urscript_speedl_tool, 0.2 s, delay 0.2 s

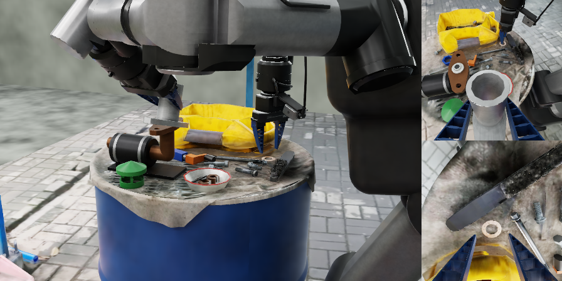R 156 396 1240, 0 100 0, -79 0 -61, 52. L -87 227 993, 40 64 65, 85 0 -53, 47. Camera 430, 0 29 96, 100 0 0

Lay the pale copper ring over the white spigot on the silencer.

speedl(in_tool([0.002, -0.001, 0.049, 0.00, 0.00, 0.00]), a=5) # right
rq_move(123) # right
speedl(in_tool([0.000, 0.000, 0.000, 0.00, 0.00, 0.00]), a=5) # left
rq_move(249) # left
